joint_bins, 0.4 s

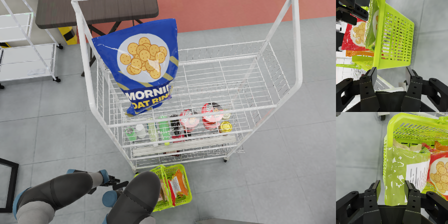R joints -131 24 56 -159 -103 43, 266 186 247, 4 -29 -96, 13 -95 29, 42. L joints -165 43 35 -130 -138 210, 374 301 200, -20 -82 -53, -15 56 -81, 50. Camera 152 1 1651, 42 -7 -91, -15 -99 1

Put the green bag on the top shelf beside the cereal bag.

127 139 115 130 128 127 128 128 128 128 128 128 128 150
